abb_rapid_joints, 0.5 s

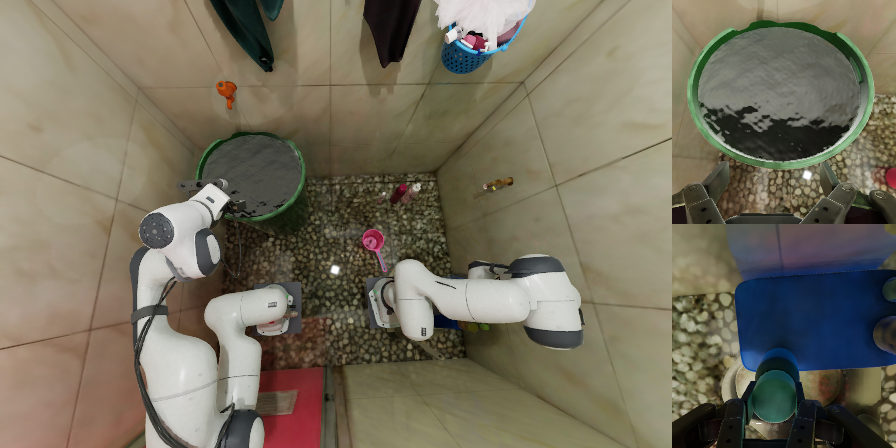R joints -90 35 0 -143 18 177 -14, -28 -701 321, 0 0 -100, -100 8 0, 40. L joints 5 -64 7 -162 3 126 7, 351 340 812, 48 1 -88, 3 -100 0, 87. Camera 69 -5 1544, 25 -3 -97, -6 -100 2
T_ROB_R: MoveAbsJ [-90.4,35.4,-0.4,-142.9,18.1,177.4,-14.3], vmax, fine, tool0;
T_ROB_R: g_MoveTo 39.9;
T_ROB_L: MoveAbsJ [4.9,-64.0,6.8,-161.8,2.7,125.8,6.6], vmax, fine, tool0;
T_ROB_L: g_MoveTo 87.4;

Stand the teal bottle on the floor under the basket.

T_ROB_R: MoveAbsJ [-88.9,32.1,-1.5,-144.9,18.5,176.2,-14.0], vmax, fine, tool0;
T_ROB_R: g_MoveTo 0.0;
